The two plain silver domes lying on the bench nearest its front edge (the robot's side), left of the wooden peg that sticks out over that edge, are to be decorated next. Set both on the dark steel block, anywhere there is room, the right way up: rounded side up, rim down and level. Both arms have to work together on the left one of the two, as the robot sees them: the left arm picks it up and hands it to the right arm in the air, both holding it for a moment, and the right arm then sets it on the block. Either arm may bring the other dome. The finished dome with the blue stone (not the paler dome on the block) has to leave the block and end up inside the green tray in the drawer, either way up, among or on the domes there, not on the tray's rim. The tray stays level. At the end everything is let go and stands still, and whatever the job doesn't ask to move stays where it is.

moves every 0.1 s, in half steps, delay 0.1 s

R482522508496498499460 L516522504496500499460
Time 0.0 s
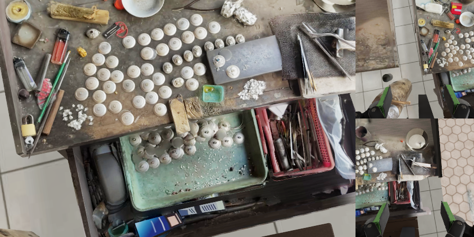C576 R586682315496588547599498513087e588638165 L408684298494588546599501511088e441638152

R463542516492496498460 L533544509492498498460
R445560524488494497460 L548564515488496497460
R433570534486492497471 L559572520486496497475
R426572537486492499486 L562576524487496495492
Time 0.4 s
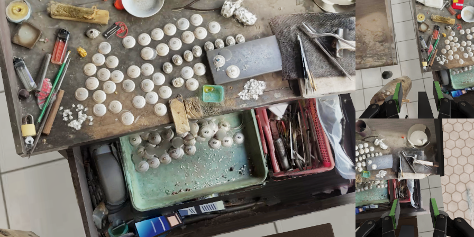C576 R583688316497590543599496516049e589636168 L411690298493590542599502512051e440637153

R441552532489496502500 L548554521491496494500
R442552530489496502500 L547554521491496494500
R440552529489496502500 L550558522491496494500
R431558532489494502500 L559566522489496493500
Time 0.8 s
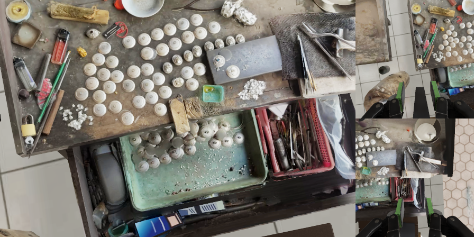C576 R575698320497593537598495520039e589628177 L418699300493593536599502513047e439632158

R440546529491496504500 L549556519491496494500
R440550531489496504500 L551560520491496494500
R437552533487496503500 L553562520491496494500
R430556535487496501500 L559570522489494493500
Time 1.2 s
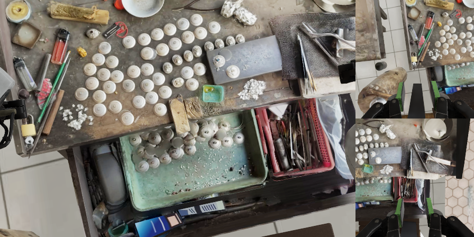C576 R568707323497595532597495524039e589622186 L425708302494595531599502514047e438627164

R439546533489498502500 L551558518491496494500
R437550535487498501500 L551560518489496493500
R434554536487496501500 L555562521489496493500
R428560537487496501500 L561568522487494493500
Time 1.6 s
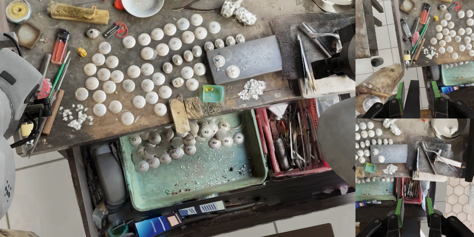C576 R560715326498596526596495527039e587616198 L431718303494597526599502515047e438621173

R437548533489496504500 L552554522491494494500
R435552532487498503500 L554556523489494493500
R435554534487498503500 L558556525489494493500
R428560537487496501500 L563562529487494493500
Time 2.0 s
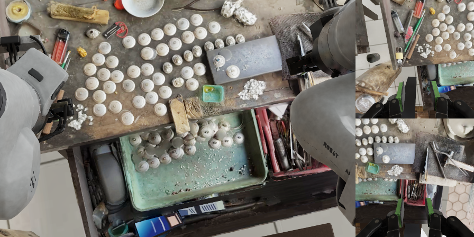C576 R553724329498598520595495531039e584612212 L438727304495598520599502517047e438617183

R437550533489498502500 L555550527489496493500
R435554534489498502500 L557556527488496491500
R432556536487496501500 L559560530488494491500
R428562537487496501500 L565566529488494491500
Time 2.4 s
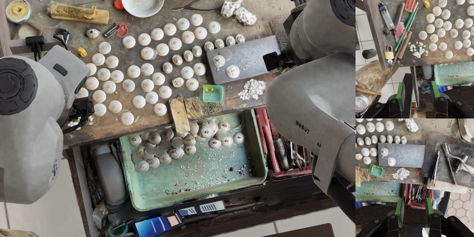C576 R545732333499599514594496534039e580611225 L444736306495599515598502518047e438613195

R439552533489498502500 L555554527489494493500
R437556533490498500500 L557558527487494493500
R437558535490496500500 L557560527487494493500
R432564538488496499500 L561568530487494495500
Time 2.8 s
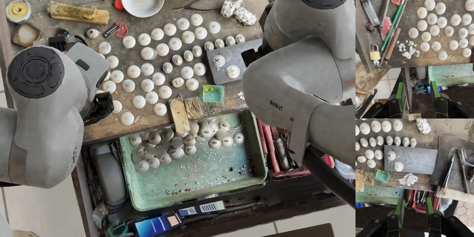C576 R537741336499600508593498537039e576612239 L452745308497600508598501520047e438612209

R443552532490496498500 L549556528489496495500
R443558534492498498500 L547560529490496498500
R445562535493498496500 L542562530492496498500
R443562534493498496500 L542564530494498499500
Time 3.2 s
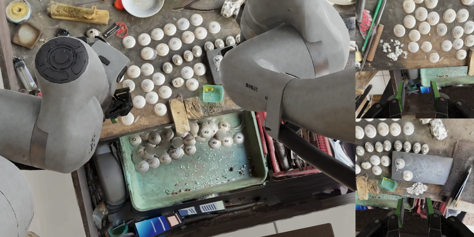C576 R529750339499600502592500540039e572616251 L459754310500600502598500522047e437612222

R455548529 L533550526
R459542528 L530546523
R466536525 L526540522
R468532523 L524534520
